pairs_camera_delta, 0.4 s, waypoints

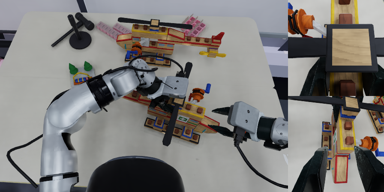R 177 58 495, -69 -9 72, 34 -92 21, 34. L 91 29 572, 64 52 57, -33 85 -41, 31. Camera 700, 0 -42 -91

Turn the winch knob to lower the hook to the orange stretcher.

R: position x=-37 y=-22 z=-13 rotation rx=+22.8 ry=-8.7 rz=-13.7 grip=-1 | L: position x=-79 y=+10 z=-65 rotation rx=-0.5 ry=+5.1 rz=-2.2 grip=-31
